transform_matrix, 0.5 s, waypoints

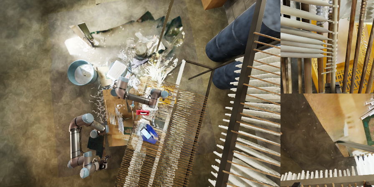R 375 -411 425, 50 -2 -87, 1 100 -2, 88. L 697 594 324, 25 5 -97, -17 99 0, 8. Camera 410 420 1510, -3 6 -100, 91 42 0
right matrix: -0.868 0.006 0.497 0.375 -0.004 1.000 -0.020 -0.411 -0.497 -0.019 -0.868 0.425; gripper: 0.088
left matrix: -0.952 -0.171 0.252 0.697 -0.165 0.985 0.048 0.594 -0.256 0.004 -0.967 0.324; gripper: 0.008

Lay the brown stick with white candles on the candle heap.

left matrix: -0.953 -0.172 0.251 0.696 -0.165 0.985 0.048 0.594 -0.256 0.004 -0.967 0.327; gripper: 0.023
